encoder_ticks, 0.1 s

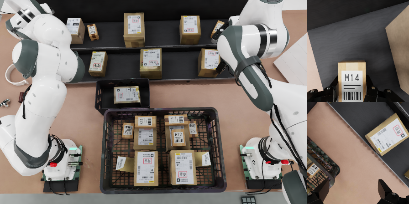R joints -30 -47 53 -134 36 100 -42, 336 -280 332, 0 0 -100, 73 -68 0, 89. L joints 132 -57 -109 -101 -68 118 61, 677 632 131, 17 -4 -99, -25 -97 0, 46. Camera -90 32 1040, 34 0 -94, -1 -100 -1
1704,1511,2650,519,2455,3186,1570,89,3552,1396,805,899,1277,3393,2739,46

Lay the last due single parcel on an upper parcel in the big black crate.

1704,1511,2650,519,2455,3186,1570,89,3545,1405,814,894,1282,3383,2737,6
